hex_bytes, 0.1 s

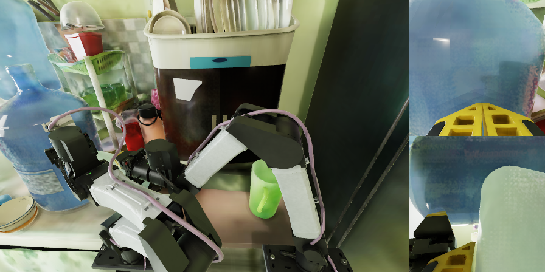R -272 347 441, -91 2 42, 2 100 0, 9. L -411 274 458, -67 -4 74, 74 -2 67, 0. Camera 559, -2 52 86, 100 3 0

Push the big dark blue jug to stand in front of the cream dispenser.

800800800800800800FFF871802801810895812FFF
